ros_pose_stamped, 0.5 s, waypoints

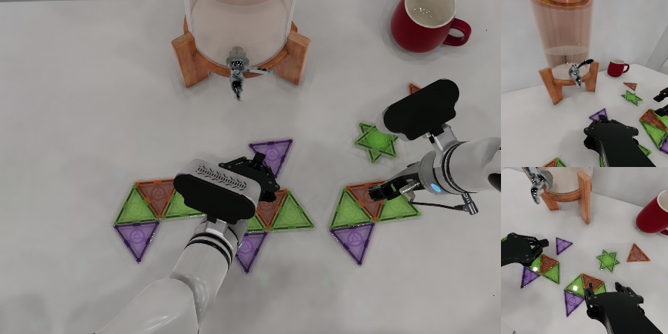R 362 -221 45, 18 14 -97, 39 -92 -6, 62. L 412 -25 53, 69 -37 -61, -47 -88 0, 0. Camera 169 14 928, 26 -3 -97, -11 -99 0
right_pose: {position: {x: 0.3622, y: -0.2212, z: 0.0446}, orientation: {x: -0.974, y: -0.197, z: -0.103, w: 0.049}}
right_gripper: {position: 0.0618}
left_pose: {position: {x: 0.4120, y: -0.0249, z: 0.0530}, orientation: {x: 0.871, y: -0.220, z: 0.426, w: 0.107}}
left_gripper: {position: 0.0000}

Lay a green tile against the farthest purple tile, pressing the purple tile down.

right_pose: {position: {x: 0.4477, y: -0.2096, z: 0.0360}, orientation: {x: -0.982, y: -0.036, z: -0.187, w: 0.006}}
right_gripper: {position: 0.0620}
left_pose: {position: {x: 0.4119, y: -0.0248, z: 0.0528}, orientation: {x: 0.872, y: -0.220, z: 0.425, w: 0.106}}
